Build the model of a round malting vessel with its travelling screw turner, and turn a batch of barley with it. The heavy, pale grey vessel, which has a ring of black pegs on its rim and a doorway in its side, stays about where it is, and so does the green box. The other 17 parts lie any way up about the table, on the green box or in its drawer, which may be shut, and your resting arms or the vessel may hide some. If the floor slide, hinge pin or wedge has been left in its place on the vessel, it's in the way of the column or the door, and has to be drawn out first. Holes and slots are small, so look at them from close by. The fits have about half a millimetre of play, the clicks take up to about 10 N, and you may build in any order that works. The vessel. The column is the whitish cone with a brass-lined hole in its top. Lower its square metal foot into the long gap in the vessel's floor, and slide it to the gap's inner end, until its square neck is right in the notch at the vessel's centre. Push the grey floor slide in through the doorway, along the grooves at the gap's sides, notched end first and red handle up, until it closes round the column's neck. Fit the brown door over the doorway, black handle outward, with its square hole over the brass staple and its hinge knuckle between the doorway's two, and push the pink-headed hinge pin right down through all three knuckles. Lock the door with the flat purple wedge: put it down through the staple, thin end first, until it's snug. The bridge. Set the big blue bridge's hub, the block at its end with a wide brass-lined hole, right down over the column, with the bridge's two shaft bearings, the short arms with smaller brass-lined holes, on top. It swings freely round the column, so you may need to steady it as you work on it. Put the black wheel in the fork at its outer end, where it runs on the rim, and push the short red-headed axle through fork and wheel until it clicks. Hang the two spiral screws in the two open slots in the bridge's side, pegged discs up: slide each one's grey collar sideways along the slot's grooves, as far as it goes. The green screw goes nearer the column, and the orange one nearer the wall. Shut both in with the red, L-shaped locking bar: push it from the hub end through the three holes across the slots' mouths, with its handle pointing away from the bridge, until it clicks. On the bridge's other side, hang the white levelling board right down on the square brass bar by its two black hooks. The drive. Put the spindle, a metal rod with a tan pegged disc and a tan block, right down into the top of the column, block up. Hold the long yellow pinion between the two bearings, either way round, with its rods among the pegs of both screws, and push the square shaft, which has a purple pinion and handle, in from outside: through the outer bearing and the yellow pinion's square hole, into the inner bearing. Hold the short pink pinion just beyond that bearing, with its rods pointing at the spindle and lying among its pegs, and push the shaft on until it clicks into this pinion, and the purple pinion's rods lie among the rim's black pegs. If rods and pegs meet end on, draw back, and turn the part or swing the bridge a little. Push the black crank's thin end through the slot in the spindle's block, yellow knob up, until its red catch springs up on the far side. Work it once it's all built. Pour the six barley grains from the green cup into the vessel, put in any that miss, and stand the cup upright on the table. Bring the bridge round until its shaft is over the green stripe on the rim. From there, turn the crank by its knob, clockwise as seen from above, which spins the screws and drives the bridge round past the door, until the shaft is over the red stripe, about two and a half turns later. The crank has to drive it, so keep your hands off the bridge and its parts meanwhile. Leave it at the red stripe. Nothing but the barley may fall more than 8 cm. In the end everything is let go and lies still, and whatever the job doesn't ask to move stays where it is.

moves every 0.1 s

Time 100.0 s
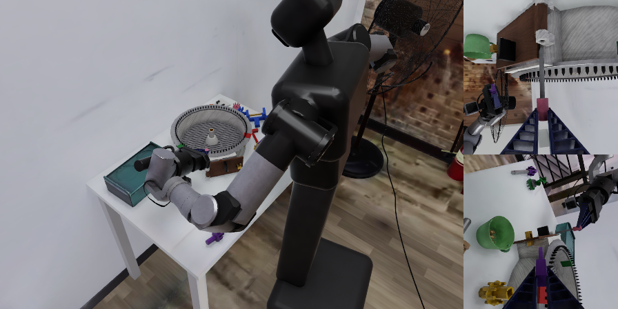C544 R534726511431532435455411503012e634657547 L475722485543550575413500549013e487679382

L499502501
hold
hold
hold
L500504500
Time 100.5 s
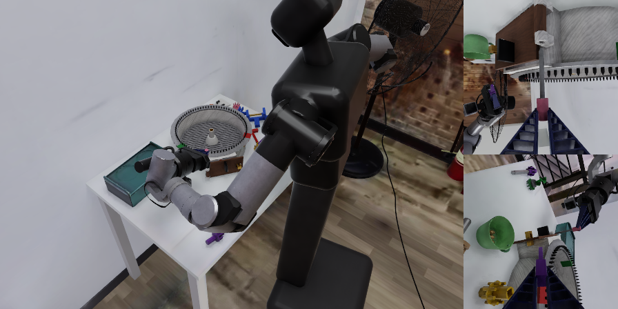C544 R534726511431532435455411503012e634657547 L475723485542550576413500549013e487679382

L500506500
L500508499
L500508499
L501508499
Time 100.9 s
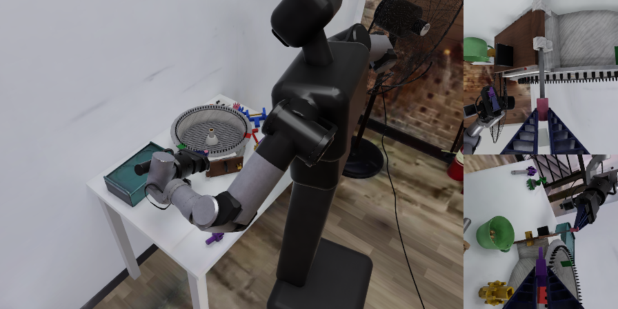C544 R534726511431532435455411503012e634657547 L474724485542549576413499549013e488680383

L501509500
L501507500
L501506500
L501506500
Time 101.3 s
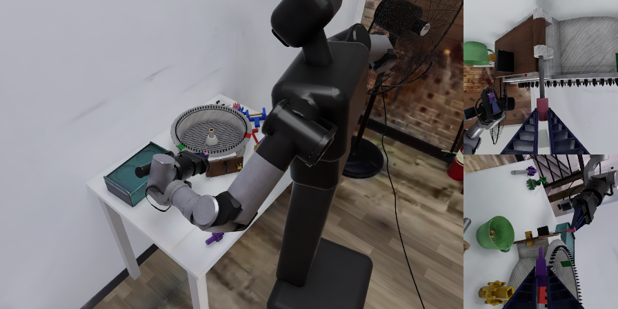C544 R534726511431532435455411503012e634657547 L474727485542549576413500549013e488681384

L501506500
L501503500
hold
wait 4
L500507500501500500490
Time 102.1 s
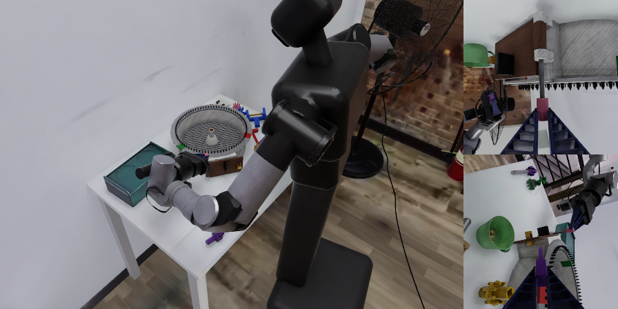C544 R534726511431532435455411503012e634657547 L474728485542549576413499549013e488681384

L500513500
L500515499
L500513499
L500512500
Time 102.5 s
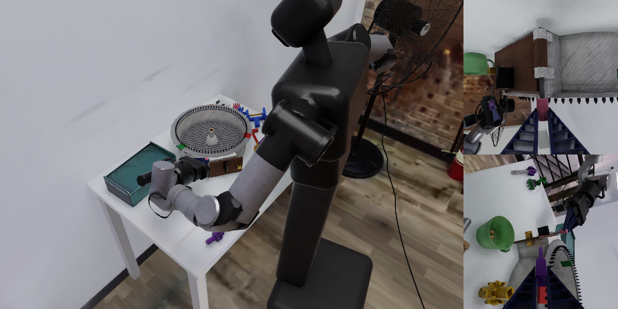C544 R534726511431532435455411503012e634657547 L474733485542549577413499549013e489683386

L500511500
L500508500501500500490
L500505500
L500504500
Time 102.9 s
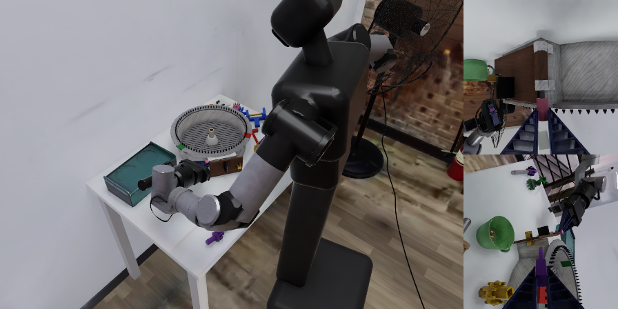C544 R534726511431532435455411503012e634657547 L474737485542549577413499549013e490684388

L500504500
L500505500
L500505500
L500504500
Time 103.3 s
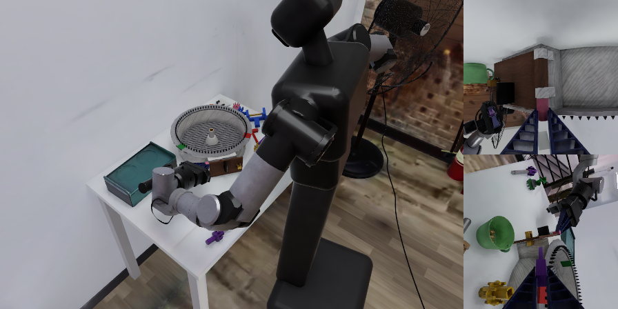C544 R534726511431532435455411503012e634657547 L474739485542548577412499548013e490685389

hold
hold
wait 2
L500501500500500499514
L500501500500500500509
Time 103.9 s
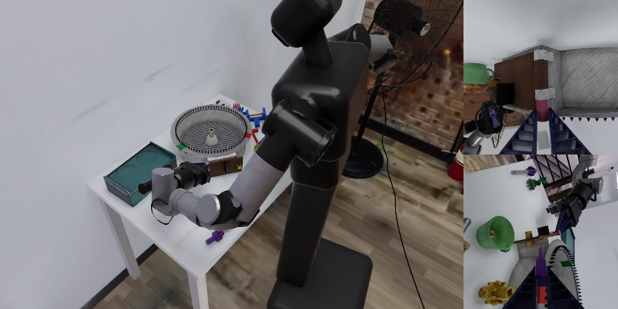C544 R534726511431532435455411503012e634657547 L474740485542548577413499548019e490685389

L500500500500500500506
hold
hold
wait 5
R496499498497506503490 L497496494
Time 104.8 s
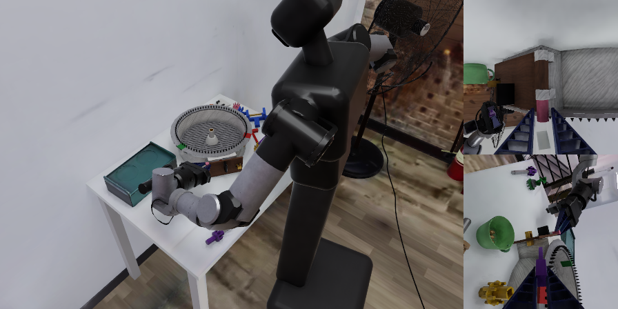C544 R533726510430531436456410504012e634658545 L474740484542548577413499549022e490685389

R492498495494513506490 L493492487
R491499493492517506490 L491491485
R491500494492517505490 L492491486
R490500492490516503490 L496495492
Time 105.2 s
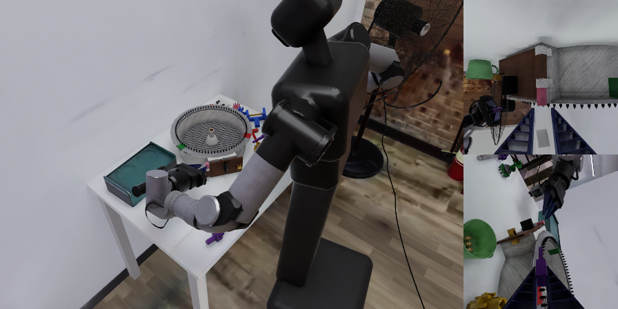C544 R530725508416520449466408520012e639665532 L471737479542548577413499549022e489683386

R490500491488516501490 L499499497
R489500490487514497490
R488500489486511494490
R486498487487507491490
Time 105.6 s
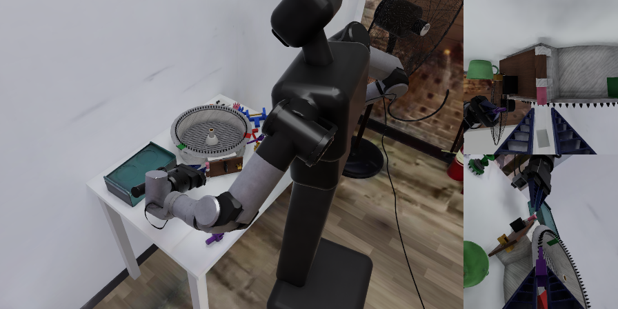C544 R524726504408516465468417545012e640668523 L471736478542548577413499548022e489683386

R486498486487504488490
R486496486491499486490
R487497487494495484490
R488496487497492484490
